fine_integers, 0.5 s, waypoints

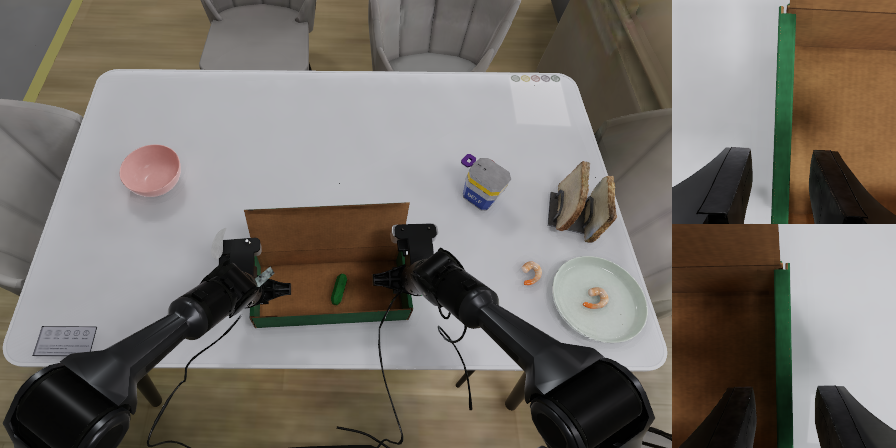R 338 -152 75, 37 3 -93, 4 -100 -2, 28. L 318 142 67, 34 2 -94, 3 -100 -1, 27. Camera -3 -5 896, 49 -1 -87, -1 -100 1
33781,-15188,7494,-30587,-507,-5846,2771,31848,14243,6716,-30779,-459,-5483,2685

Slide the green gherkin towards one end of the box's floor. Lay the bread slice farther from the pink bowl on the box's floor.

40632,-27274,7494,-29328,1335,-10560,3334,31712,3244,10716,-31018,2647,-6618,3801
